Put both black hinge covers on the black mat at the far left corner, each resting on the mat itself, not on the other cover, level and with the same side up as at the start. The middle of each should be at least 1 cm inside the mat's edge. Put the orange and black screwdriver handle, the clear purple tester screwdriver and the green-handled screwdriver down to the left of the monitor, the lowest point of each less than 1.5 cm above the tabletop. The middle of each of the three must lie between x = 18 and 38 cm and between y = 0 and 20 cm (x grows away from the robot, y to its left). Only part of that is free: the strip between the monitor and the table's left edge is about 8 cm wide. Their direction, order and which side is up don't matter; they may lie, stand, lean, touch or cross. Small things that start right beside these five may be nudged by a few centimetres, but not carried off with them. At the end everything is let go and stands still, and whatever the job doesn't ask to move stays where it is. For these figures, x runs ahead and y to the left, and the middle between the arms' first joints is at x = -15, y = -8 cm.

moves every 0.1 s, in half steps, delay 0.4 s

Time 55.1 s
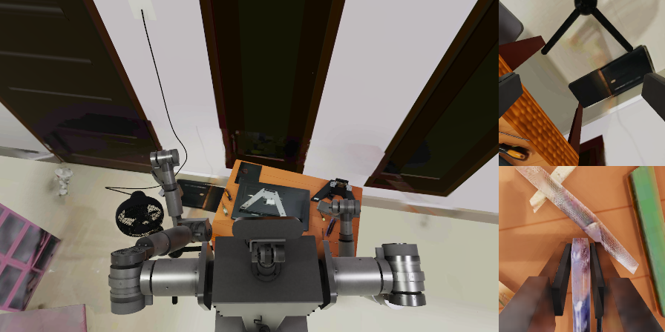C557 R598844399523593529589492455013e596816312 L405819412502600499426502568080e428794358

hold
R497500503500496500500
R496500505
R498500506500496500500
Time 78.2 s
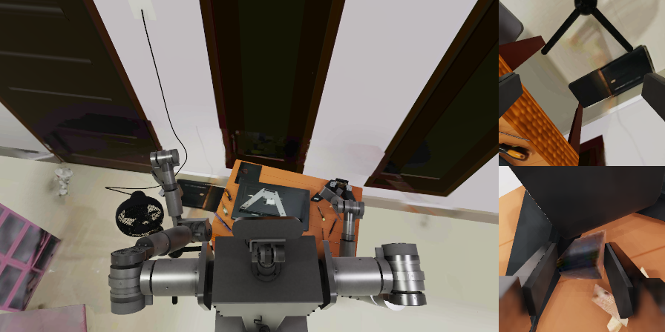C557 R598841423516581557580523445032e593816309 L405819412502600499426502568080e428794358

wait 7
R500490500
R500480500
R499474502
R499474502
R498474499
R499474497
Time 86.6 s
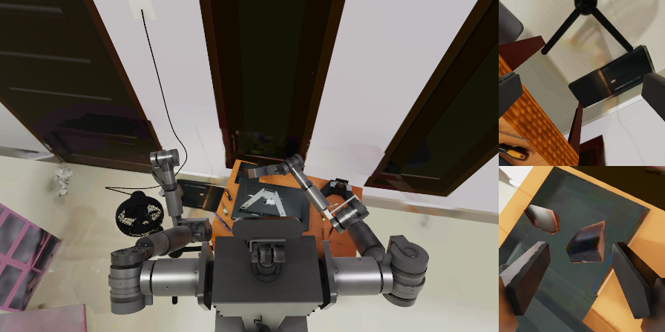C557 R503836456462581545591524535047e588789366 L405819412502600499426502568080e428794358

R506474494e495502496
R504474493
R504474493
R503484497
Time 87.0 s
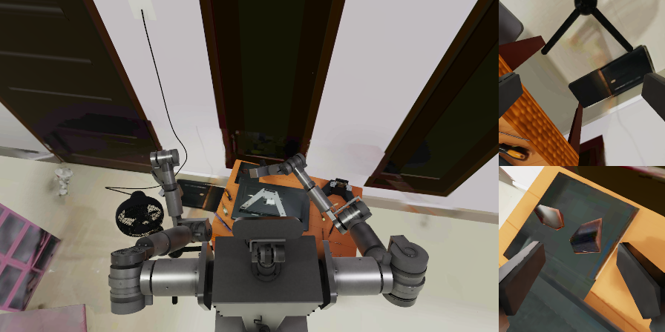C557 R505830454462581545591523535050e590790366 L405819412502600499426502568080e428794358

R502496501
hold
hold
hold
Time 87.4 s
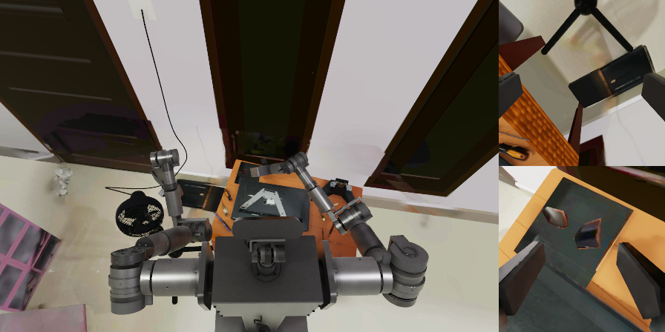C557 R505826452461581545591524535050e590790366 L405819412502600499426502568080e428794358

hold
hold
hold
hold
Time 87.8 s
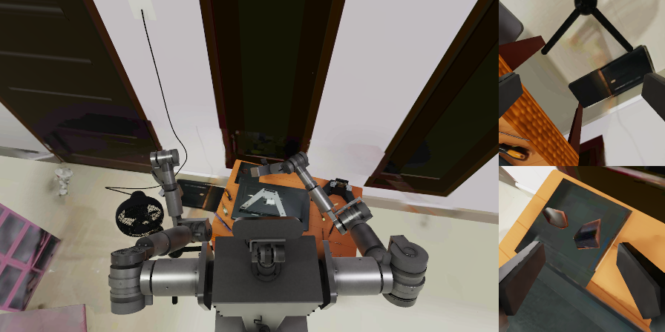C557 R505826452462581545591524535050e590790366 L405819412502600499426502568080e428794358

hold
hold
hold
hold
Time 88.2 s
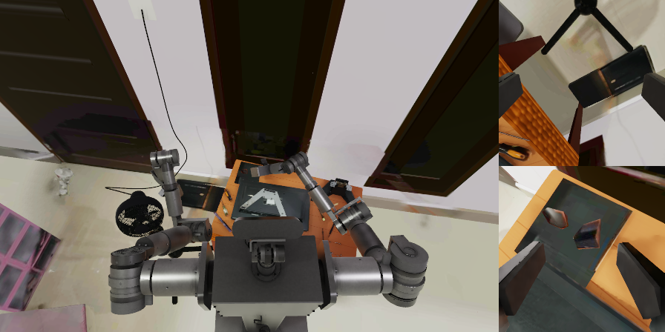C557 R505826452462581545591524535050e590790366 L405819412502600499426502568080e428794358

hold
hold
hold
hold
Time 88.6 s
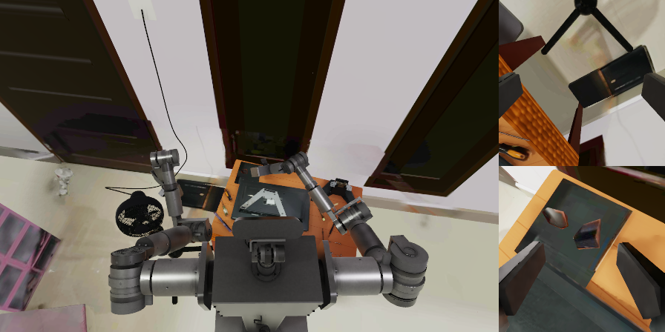C557 R505826452462581545591524535050e590790366 L405819412502600499426502568080e428794358

done
